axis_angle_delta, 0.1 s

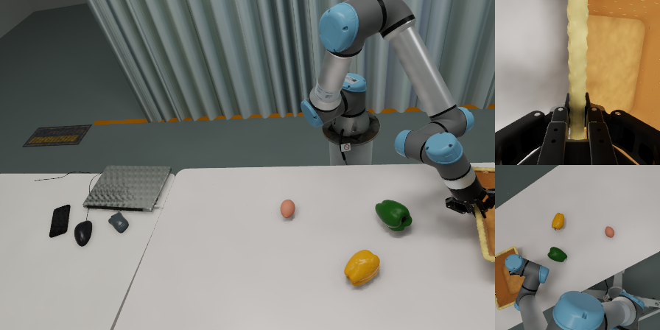R 268 560 76, -20 42 -89, -38 80 46, 16. Camera 1063 597 1039, -44 -56 -70, -63 75 -20

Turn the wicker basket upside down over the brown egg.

position: 0.5 -0.5 3.7; rotation: -0.71 -0.32 -0.63 1.9; gripper: 0.0
